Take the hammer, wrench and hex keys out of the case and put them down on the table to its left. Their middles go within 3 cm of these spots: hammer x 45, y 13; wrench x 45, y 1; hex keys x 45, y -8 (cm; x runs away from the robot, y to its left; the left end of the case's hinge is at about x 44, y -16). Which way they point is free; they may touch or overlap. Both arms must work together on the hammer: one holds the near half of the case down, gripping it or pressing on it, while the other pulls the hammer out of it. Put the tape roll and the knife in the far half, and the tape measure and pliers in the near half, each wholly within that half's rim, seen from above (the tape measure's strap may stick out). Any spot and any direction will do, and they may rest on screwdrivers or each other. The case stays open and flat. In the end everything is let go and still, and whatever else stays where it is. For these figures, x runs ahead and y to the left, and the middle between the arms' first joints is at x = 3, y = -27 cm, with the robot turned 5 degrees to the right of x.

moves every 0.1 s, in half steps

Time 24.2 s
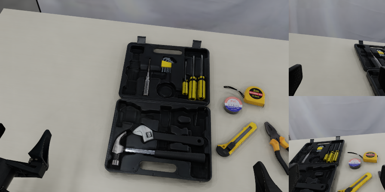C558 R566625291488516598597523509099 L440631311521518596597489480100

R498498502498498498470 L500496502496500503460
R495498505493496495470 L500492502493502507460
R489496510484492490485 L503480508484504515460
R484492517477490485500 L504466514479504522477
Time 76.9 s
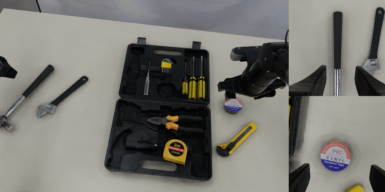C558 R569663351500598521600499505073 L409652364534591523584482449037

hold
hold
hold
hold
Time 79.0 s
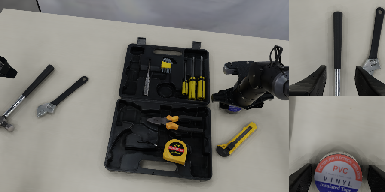C558 R568679352499598522600500505066 L409652364534591523584482449037

R497502496498500500493
R497502496
hold
hold
hold
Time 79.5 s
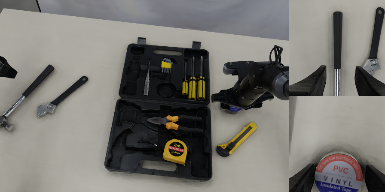C558 R568679352499598522600500505061 L409652364534591523584482449037

R500500498498500500460
R500500498500500500460
R500502498500500500460
R500502498498500500460
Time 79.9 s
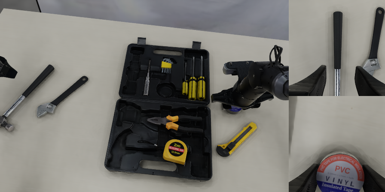C558 R568679352499598522600500505052 L409652364534591523584482449037

R502500498500500500460
R500494500
R500486502502500500490
R501466504506500499490
R499448508510500500490
R500432512514500500490
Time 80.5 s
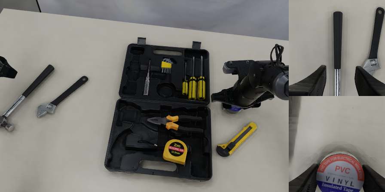C558 R567676352498597523600500505052 L409652364534591523584482449037

R501424518516500499490
R502438514514500500490
R502452512510500500490
R504466510508500501490
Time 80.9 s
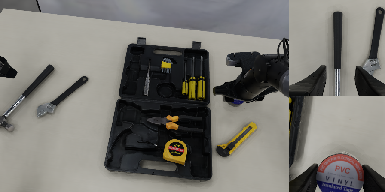C558 R567669353498596528600501505052 L409652364534591523584482449037

R503474508506500499490
R504478510506500499490
R504480510
R504480510506500499490
R504480510506500499490
R503482508
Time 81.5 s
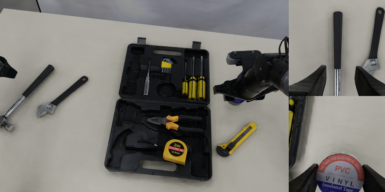C558 R567667354498596529600501505052 L409652364534591523584482449037

R503486508
R503492506
R503496504
R502498502
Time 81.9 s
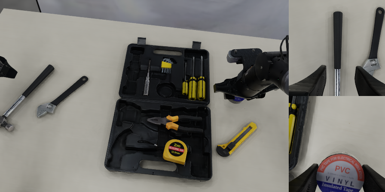C558 R566666354498595530600501505052 L409652364534591523584482449037

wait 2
R489496506
R477492510498500500490
R450488518494498499490
R431490523492496499490
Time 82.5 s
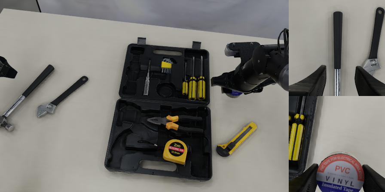C558 R563662358498595531600501504052 L409652364534591523584482449037

R434500517489496498490
R432510515488496498490
R430516517486498498490
R432518519488498498490
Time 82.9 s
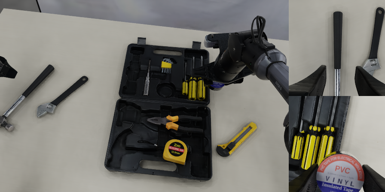C558 R550661362497596527600501507052 L409652364534591523584482449037

R445518513489498498490
R459528507491498497490
R470536505491498497490
R476540504491498497490
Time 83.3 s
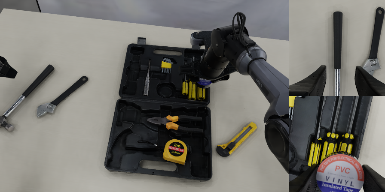C558 R543663365497597524600501507052 L409652364534591523584482449037

R480540501493498497490
R482534499493500497490
R486528498
R491526497
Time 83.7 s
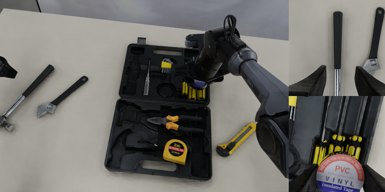C558 R541666365497597522600501507052 L409652364534591523584482449037

R495530497
R497532496
R497534496
R497530496
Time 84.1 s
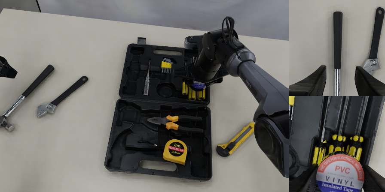C558 R541668365498598522600501507052 L409652364534591523584482449037

R497526496
R497524496
R497522494
R497522494
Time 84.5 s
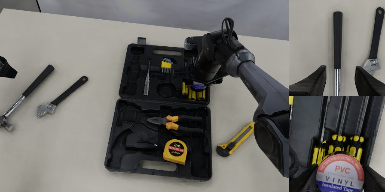C558 R541668365498598522600501507052 L409652364534591523584482449037

R497520496
R497518496
R497512496
R500504498
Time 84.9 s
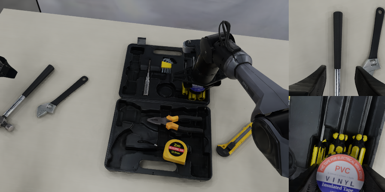C558 R540671365498598521600500507052 L409652364534591523584482449037

hold
hold
hold
R500498502500500500517
R500500500500500500517
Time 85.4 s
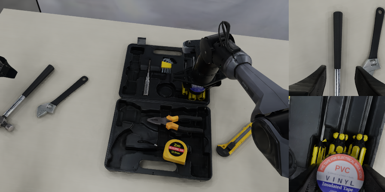C558 R540671364498598521600500507060 L409652364534591523584482449037

R500498500500500500513
hold
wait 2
R500486502502500502500
R499472504506500501500
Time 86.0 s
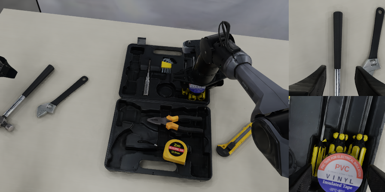C558 R540671364498598521600500507067 L409652364534591523584482449037

R502446500511502502483
R505422495517504503483
R514434473516518501491
R523456454514532500500
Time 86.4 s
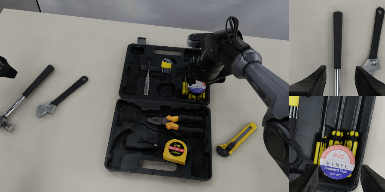C558 R542662362499596527600500502050 L409652364534591523584482449037

R530480436510542498500
R533492430508544499500
R535494428510546498500
R535494428510546496500
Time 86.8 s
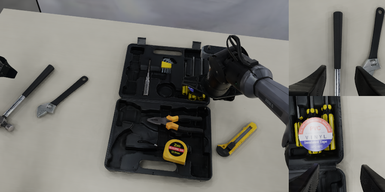C558 R548661349509595530597498477050 L409652364534591523584482449037

R535492428510546496500
R535494428510544496500
R535494426510544498500
R537494425510546498500
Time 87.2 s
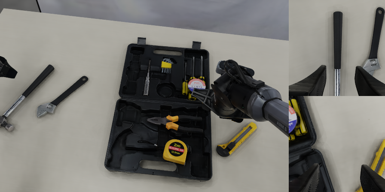C558 R554660336520593530588496453050 L409652364534591523584482449037

R533496430510544498500
R529496439510538496500
R526496447506530497500
R517496467504520497500
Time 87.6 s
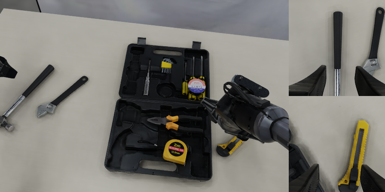C558 R558660327527592530576499436050 L409652364534591523584482449037

R516496471502516498500
R516496471502514498500
R517498469502514498500
R516498471502514498500
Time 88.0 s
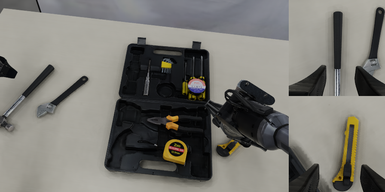C558 R560660324529591530572500431050 L409652364534591523584482449037

R514498473499512496500
R513498480499508496500
R513498480499508496500
R513496478500510498500
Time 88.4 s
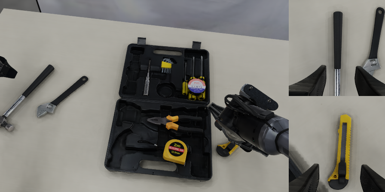C558 R561660322531591529568500427050 L409652364534591523584482449037

R513496478500510498500
R511496482499506496500
R508498487
R507498491
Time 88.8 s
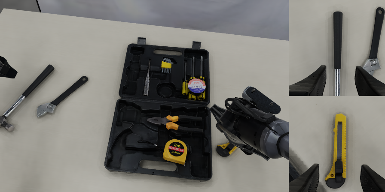C558 R562660320532590529566501425050 L409652364534591523584482449037

R507498491
R507498491
R507498491
R505498493
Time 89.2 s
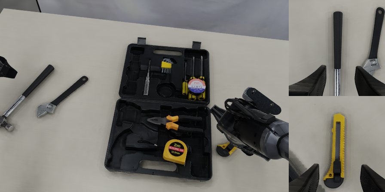C558 R562660319533590528566499425050 L409652364534591523584482449037

R503498495
hold
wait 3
R508508509
R513516520
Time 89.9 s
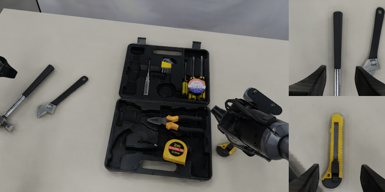C558 R563660319533590528566499424050 L409652364534591523584482449037

R521542527500502502500
R522568533
R513558528
R505564517
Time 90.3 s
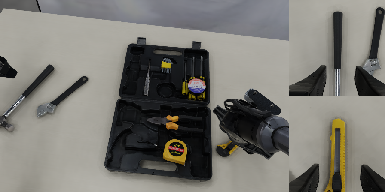C558 R566667323533590528565499424050 L409652364534591523584482449037

R501574508
R503570504
R500558502
R498534502498500502491
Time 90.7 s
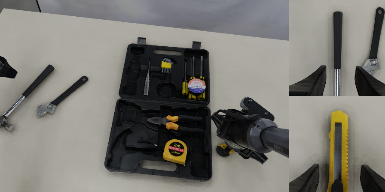C558 R566676323534590528565499424050 L409652364534591523584482449037

R498520502498502502491
R500512500
R500510502
R500510502
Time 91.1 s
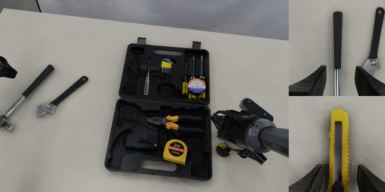C558 R566677323534590527565499424041 L409652364534591523584482449037

R500510502
R500508502500500500491
R498504502500500502491
hold
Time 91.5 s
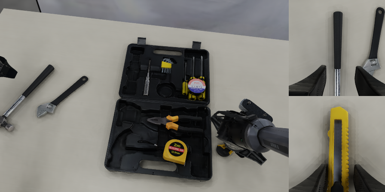C558 R566678323533590527565499424033 L409652364534591523584482449037

hold
hold
hold
R500500500500500500467
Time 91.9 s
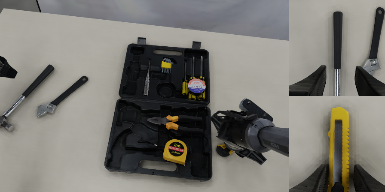C558 R566678323533590527565499424028 L409652364534591523584482449037

R500500500500500500467
R500500500500500500477
R500500500500500500477
R500500500500500500477
R500492502502500500490
R501486504504500499490
R502466510510502500490
R500446514514502502490
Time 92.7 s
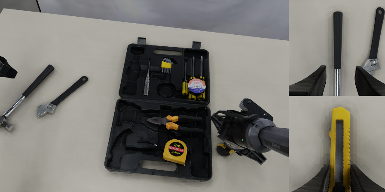C558 R566677324532590529565501424024 L409652364534591523584482449037

R503432516516502501490
R506430513516502499490
R508444509514504500490
R505458505510502500490
